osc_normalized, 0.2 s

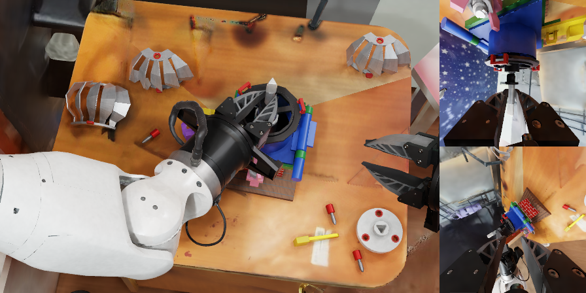R 384 -185 193, 51 75 -42, -62 -2 -79, 30. L 469 -54 199, 77 -57 -27, 60 80 0, 12. Camera 95 19 924, 39 -1 -92, -2 -100 0

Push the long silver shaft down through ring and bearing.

[0.000, 0.000, 0.000, 0.000, 0.000, 0.000, 0.25, -0.004, 0.001, -0.006, -0.014, -0.013, -0.092, 1.00]
